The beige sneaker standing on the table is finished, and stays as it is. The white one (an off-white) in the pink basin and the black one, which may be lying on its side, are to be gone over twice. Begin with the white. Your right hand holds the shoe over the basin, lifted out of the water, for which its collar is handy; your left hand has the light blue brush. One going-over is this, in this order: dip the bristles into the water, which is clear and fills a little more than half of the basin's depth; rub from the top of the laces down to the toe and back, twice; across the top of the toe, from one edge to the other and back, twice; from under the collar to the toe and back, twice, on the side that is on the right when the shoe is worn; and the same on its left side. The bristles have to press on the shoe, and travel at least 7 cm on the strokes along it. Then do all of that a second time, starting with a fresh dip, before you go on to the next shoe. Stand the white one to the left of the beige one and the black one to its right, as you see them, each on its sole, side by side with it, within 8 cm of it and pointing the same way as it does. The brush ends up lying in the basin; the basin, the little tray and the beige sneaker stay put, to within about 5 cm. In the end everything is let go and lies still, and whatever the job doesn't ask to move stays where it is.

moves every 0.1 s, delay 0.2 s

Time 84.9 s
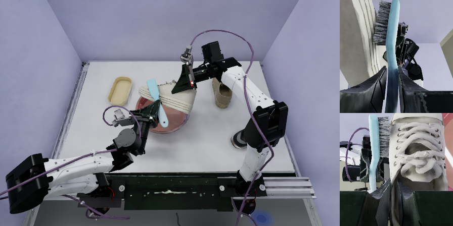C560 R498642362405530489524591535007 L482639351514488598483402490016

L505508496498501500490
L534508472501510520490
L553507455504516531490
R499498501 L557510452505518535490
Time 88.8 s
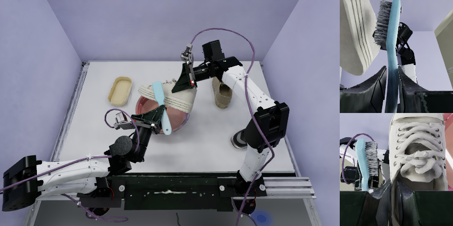C560 R498641362405529489523591536007 L490633339527483595484402487017

R500503500
R500503500
R500503500
R500502501
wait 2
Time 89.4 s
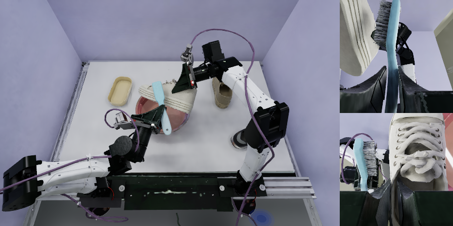C560 R499641362405529489523591535007 L490633339527483595484402487017

hold
hold
R502503509504503497495 L505499500500504502490
R504505516508507494495 L511497500500507505490
R510506534516514489495 L518499506498511512490
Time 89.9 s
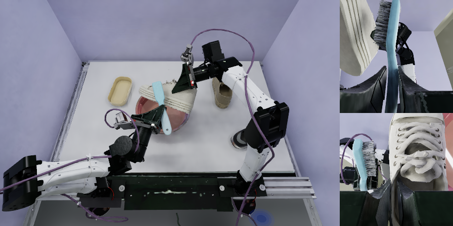C560 R499641362405530489524591535007 L490633339527483595484402487016

R515504548524520485495 L521503512496513519490
R525503565531527482495 L520516520491515527490
R533498579537531480495 L520531521486518532490
R542499588539535478495 L517552518479521535490
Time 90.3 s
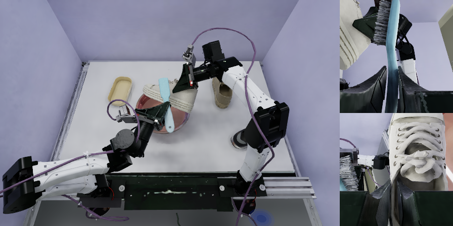C560 R500647367409541501538585537007 L494629341537485592490401488016

R547499592540537476495 L514570514473524537490
R551505591538538475495 L506583506467525535490
R554512589535539473495 L497586498463526531490
R555521583531540472495 L484578487459525524490
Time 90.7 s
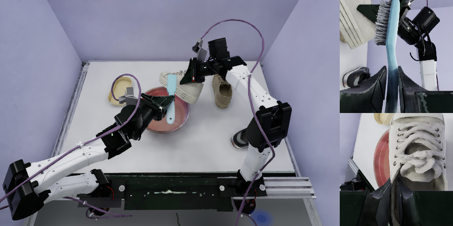C560 R510654387425556535566564539007 L499636350552511585515401503016

R555524580529541472495 L476568479456524517490
R549528569528539473495 L466548473454519509490
R543532560526537473495 L460533469453515504490
R528532543522530477495 L457517470457508500490
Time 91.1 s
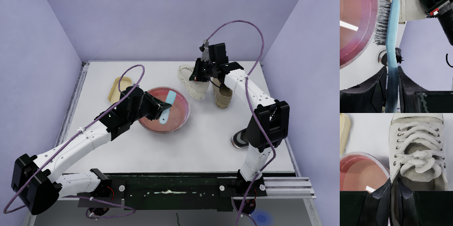C560 R524666402457564564590538522007 L494655352560550562538414533016

R516527532520524480495 L457506472460503497490
R509518527519517486495 L466503474469500498490
R508512527519513491495 L475502477476500499490
R510507530519511494495 L486505480484501500490
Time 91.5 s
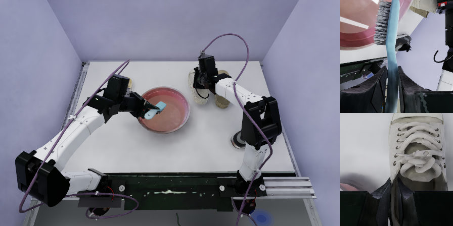C560 R530684406484567573598517506007 L482658350563568538538431561016

R512507530518511496495 L492506484489502500490
R512505529517510496495 L495506489493501501490
R512507526514510496495 L496505492495501501490
R512506523512509495495 L496505494496500501490
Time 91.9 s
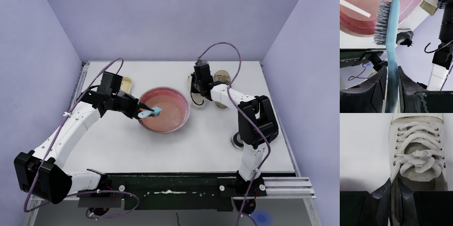C560 R529690406487564576599514505007 L478658346564571529537438569016

R512506521510509495495 L496504494496500501490
R512505518509508495495 L496504495497500501490
R512505517508508495495 L497503497
R512504516508508495495 L498502498
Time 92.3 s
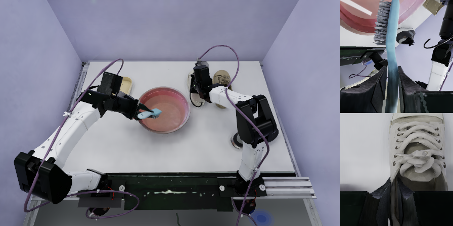C560 R528691409488559580599514504007 L477658345564572526538441571016

R512504515507508495495
R512504515507508495495
R513504515507508495495
R512503514507507495495
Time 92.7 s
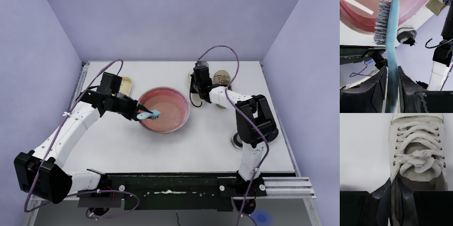C560 R528691409488559580599514504007 L477659344563573525538442572016

R513501512506507495495
R513500509504506496495
R512499506503505497495
R512499505502505497495
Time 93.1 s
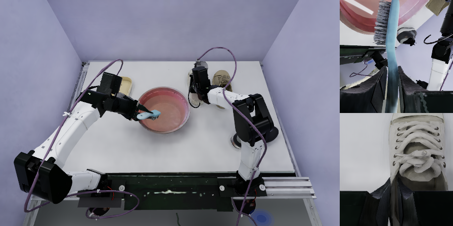C560 R528692411491555583599513503007 L477659344563573525538442572016

R511499504502504497495
R509499503501503498495
R508500502
R506500501
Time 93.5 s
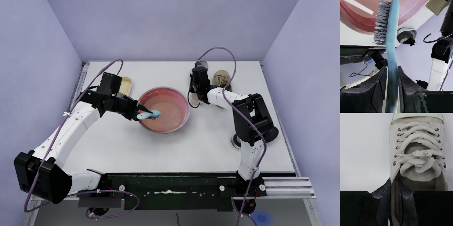C560 R529692412494554584599511500006 L477659344563573525538442572016

R505500501
R505500500
R504500500
R504500500
R503500500
R502501499
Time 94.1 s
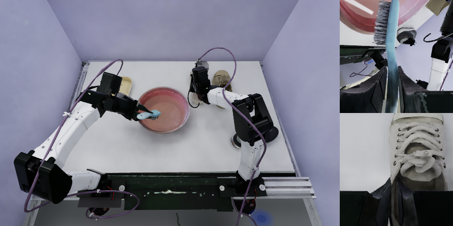C560 R530692413495554584599511499006 L477659344563573525538442572016

hold
R499501498
R498501498
R498501498
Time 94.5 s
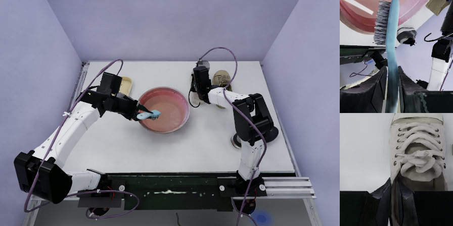C560 R531692413496553584599511498006 L477659344563573525538442572016

R497501498
R497501497
R497500498
R498507494497499499495
R498513491495499499495
R499519488493499498514
R500524485491499498500
R500523485491499498520
R497524484490498500510
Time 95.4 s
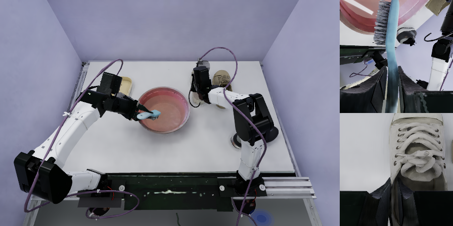C560 R532692413497553585600509498012 L477659344563573525538442572016

R495519485491498501514
R494516484491498502509
R494512481491498502506
R494508478491498502500
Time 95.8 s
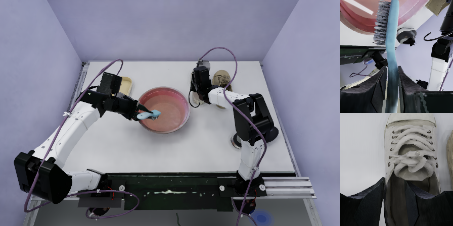C560 R533692413499553585600507497031 L477659344563573525538442572016

R493501472490498502500
R493494467490498502500
R495483459489501503500
R495473455490503506500
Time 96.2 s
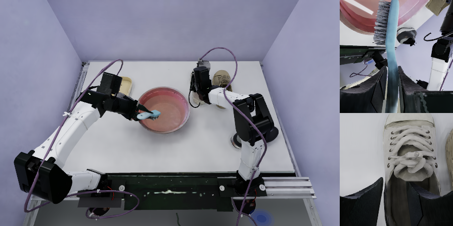C560 R534692413500553585600506496034 L477659344563573525538442572016

R505465450492511511500
R515461444493519516500
R531468435492528519500
R542477428491534520500
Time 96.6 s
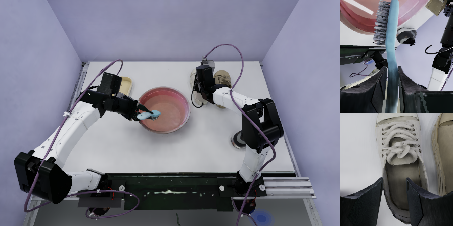C560 R539683405505556583599507489034 L477659344563573525538442572016

R549492421490537519500
R555505418489540518500
R556515415489541515500
R555520414490541513500
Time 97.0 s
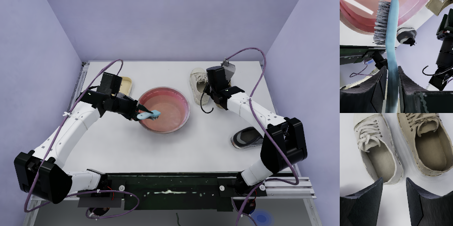C560 R553672388523558579589520460034 L477659344563573525538442572016

R553523413492540510500
R553523412493540507500
R549522415493536504500
R545521418493532502500
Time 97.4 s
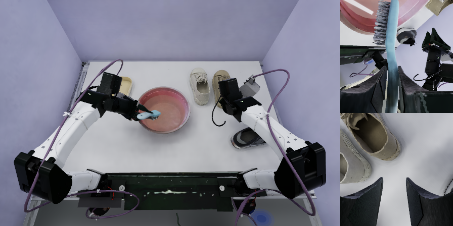C560 R571674366545563564566525429034 L477659344563573525538442572016

R533518433492524501500
R522515446492517501500
R510512463492510501500
R504512473493506502500
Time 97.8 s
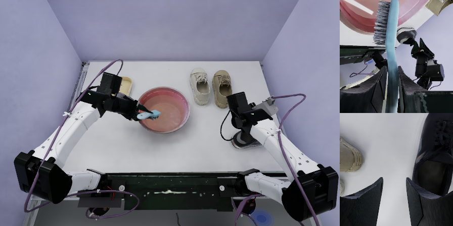C560 R585677348560564548544524413034 L477659344563573525538442572016

R501511478493504502500
R499509481494503503500
R498508482494502503500
R498508483495502503500
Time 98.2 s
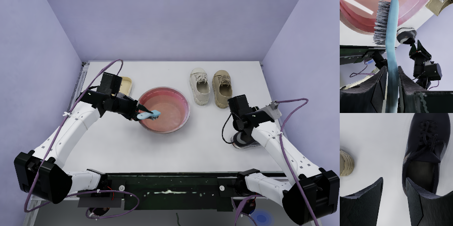C560 R587678344563564544539522411034 L477659344563573525538442572016

R498508484495502502500
R497507487495501502500
R497506490495500502500
R497505494496499502500
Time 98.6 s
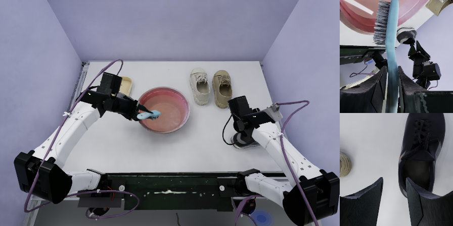C560 R587678342564565542537522410034 L477659344563573525538442572016

R496503497497499502500
R496502500
R497501501
R498500502
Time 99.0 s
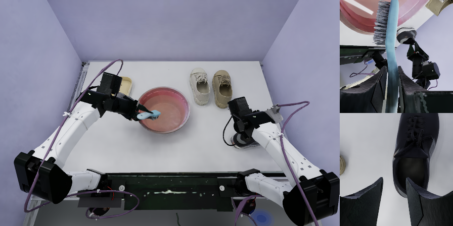C560 R587679340564566539536519409034 L477659344563573525538442572016

R499500503
R499499503
R499499503
R500498502
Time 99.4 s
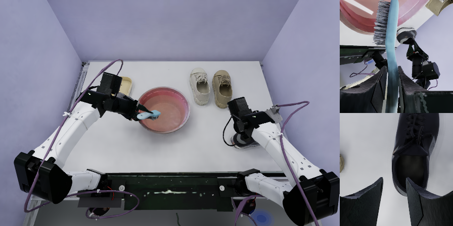C560 R587680339563568538536519409034 L477659344563573525538442572016

R500497502
R500497502
R500497502
R500497501
R501500502501499499500
R501502502
R503508503500498498500
R505514504500498498500
R507521504500498497500
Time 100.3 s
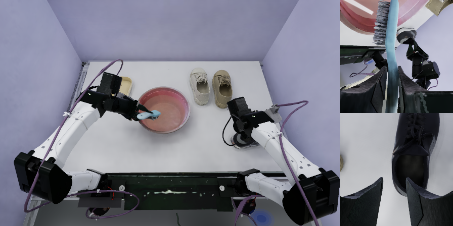C560 R587680340563568538536518409034 L477659344563573525538442572016

R508527503499498497500
R509528505
R509527507
R509525508
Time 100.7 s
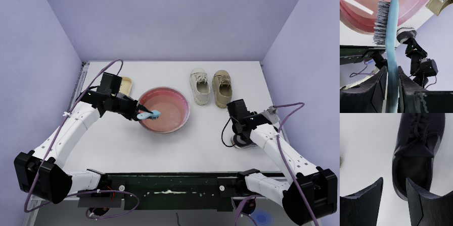C560 R587685341563567540539518410034 L477659344563573525538442572016

R508525509
R507523510
R506522510
R505518508
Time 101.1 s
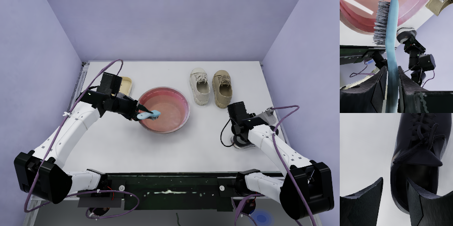C560 R589691343564566540539517409034 L477659344563573525538442572016

R504515506502500500500
R504511502
R503509500
R503509499
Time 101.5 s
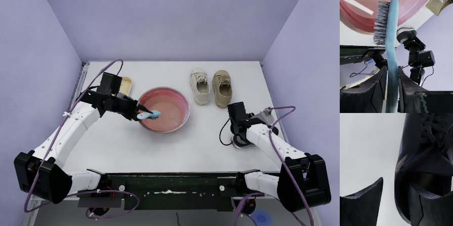C560 R590695345564566540539518410034 L477659344563573525538442572016

R503509498
R503509498
R503510498
R502509498
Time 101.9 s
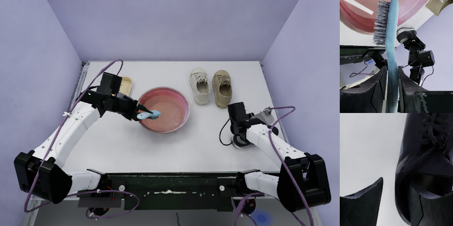C560 R590695346564565541539518410034 L477659344563573525538442572016

R501508498
R501508498499500501466
R501508498499500501466
R500509498500501501478
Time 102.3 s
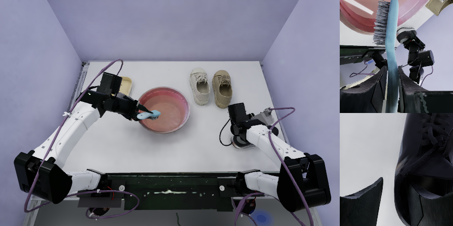C560 R591695346564565541540518410029 L477659344563573525538442572016

R499510497499501501490
R500509497499501501490
R500509497499501501490
R500509497
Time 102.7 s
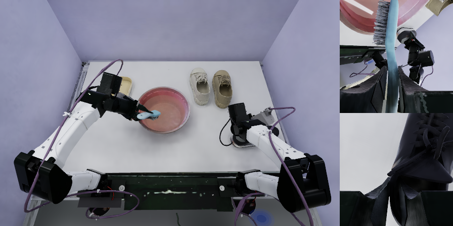C560 R591695346564564542540518410012 L477659344563573525538442572016

R500509497
R500509498
R500509497
R500509497
R500509497
R500509497
R500509497
R500509497
R500509497
R500509497
R500509497499501501514
R500509497
R499509498499501502508
R499508498499502502500
R500508499500503503500
R499507499500505504500
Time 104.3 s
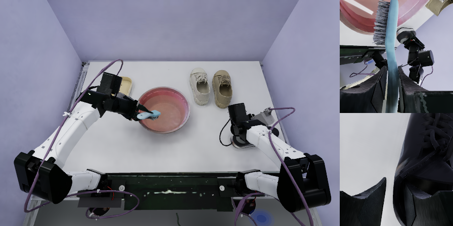C560 R591696346564564542540518410023 L477659344563573525538442572016

R500507500500506504500
R500506501500506504500
R500504502500506504500
R500504501500505504500
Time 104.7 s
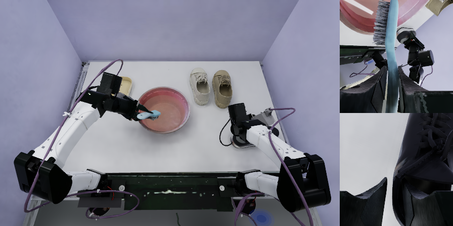C560 R591696346565564541538519410021 L477659344563573525538442572016

R500505500500504503500
R500506499500504503500
R500506499500503503500
R500506499500503503500
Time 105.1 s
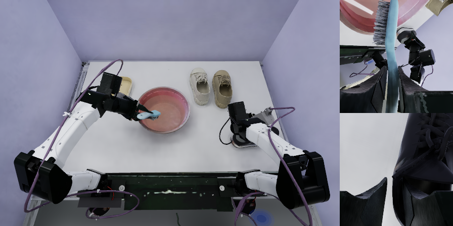C560 R591695347565565540537519409021 L477659344563573525538442572016

R500506499499503503500
R500507499499503503500
R500506499499503503500
R500506499499503503500
R500506499499503503500
R500506499499503503500
R500506499499503503500
R500506499499503503500
R500506499499503503500
R499506499499503503504
R499506498499503504500
R500505498499503505510
R500504497498503505507
R501503497498504505509
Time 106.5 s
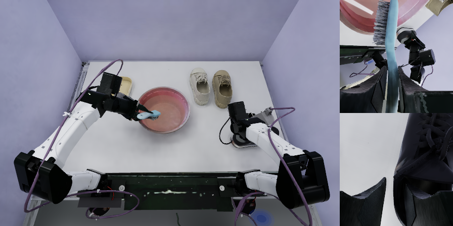C560 R591695347565565540536520409025 L477659344563573525538442572016

R502502497498504504500
R502502498499503504500
R503503497498503502500
R503503497498503501500
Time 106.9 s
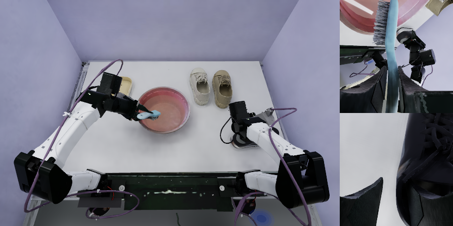C560 R591696347563568539534521408035 L477659344563573525538442572016

R503504497498503501500
R503504497498503501500
R503504497498503501500
R503504497498503501500
R503504497498503501500
R503505497498503501500
R503505497498503501500
R503505497498503501500
R503505497498503501500
R503505497498503501466
R503506497498503501466
